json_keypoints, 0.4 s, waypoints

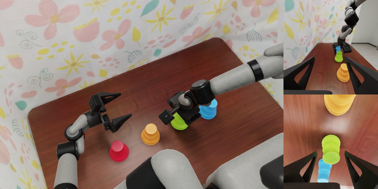R 327 -75 75, 0 0 -100, 99 15 0, 80. L 411 135 201, -2 -100 -1, -100 2 0, 89. Camera 24 261 969, 45 -23 -87, -46 -89 0
{"right": {"points": [327.3, -75.1, 195.2, 278.0, -83.0, 75.2, 376.8, -67.9, 75.3]}, "left": {"points": [413.6, 254.6, 201.3, 356.3, 135.8, 200.3, 465.7, 133.5, 200.8]}}

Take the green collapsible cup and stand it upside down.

{"right": {"points": [325.8, -74.6, 240.5, 272.2, -83.7, 120.3, 380.7, -66.1, 120.8]}, "left": {"points": [413.6, 254.5, 201.3, 356.2, 135.7, 200.3, 465.8, 133.3, 200.8]}}
